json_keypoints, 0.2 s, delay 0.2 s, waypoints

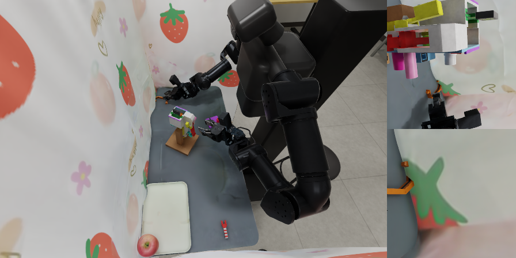R 427 -345 35, 81 -30 -50, -35 -94 0, 28. L 218 49 198, 67 -67 -33, -71 -71 1, 49. Camera 323 575 956, -5 -56 -83, -100 10 0
{"right": {"points": [329.4, -308.8, 94.5, 435.3, -322.5, 34.6, 418.4, -367.8, 34.6]}, "left": {"points": [138.1, 129.5, 238.1, 193.9, 25.2, 198.3, 242.3, 73.8, 198.0]}}

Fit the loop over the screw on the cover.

{"right": {"points": [339.3, -313.6, 91.6, 445.5, -325.6, 31.8, 428.9, -371.3, 31.2]}, "left": {"points": [138.4, 129.6, 238.2, 194.0, 25.3, 198.5, 242.4, 73.6, 198.0]}}
